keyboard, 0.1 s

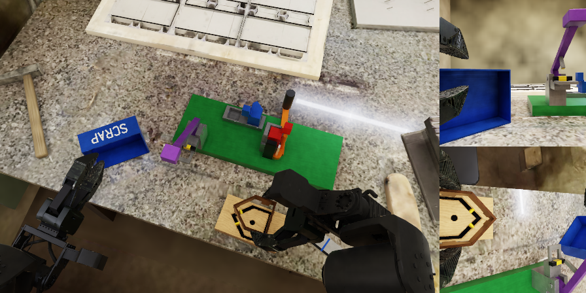R 78 707 175, -55 81 21, 35 0 94, 74. L -271 690 297, 38 1 93, -1 100 0, 40. Camera 796, 0 90 43, 100 0 0

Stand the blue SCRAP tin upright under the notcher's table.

R> x42 L> x1
